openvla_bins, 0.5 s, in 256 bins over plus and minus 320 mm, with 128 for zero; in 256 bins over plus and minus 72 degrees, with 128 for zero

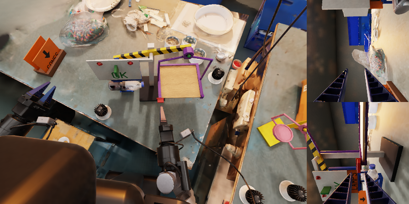R 37 31 663, -4 -94 35, 0 35 94, 25. L -411 -64 603, 52 -80 31, -1 35 94, 36. Camera 762, 0 -35 -94

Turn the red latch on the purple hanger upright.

128 128 128 128 128 128 63 128 128 128 128 128 128 89
